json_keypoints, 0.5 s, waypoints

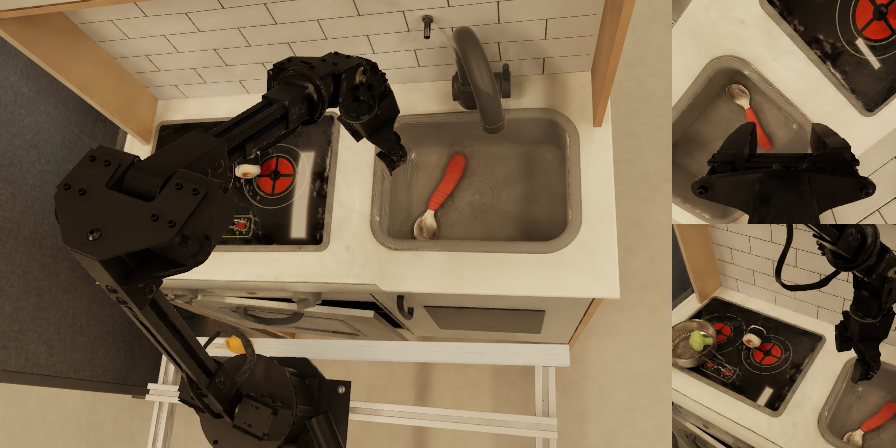R 300 -95 136, 1 0 -100, 72 69 1, 49. Camera -3 -250 767, 30 28 -91, 8 -96 -27
{"arm": {"points": [298.4, -95.7, 255.7, 274.7, -119.1, 135.3, 324.9, -71.1, 136.1]}}

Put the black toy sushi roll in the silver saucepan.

{"arm": {"points": [306.6, 69.1, 265.5, 271.6, 62.3, 145.6, 340.9, 76.0, 145.4]}}
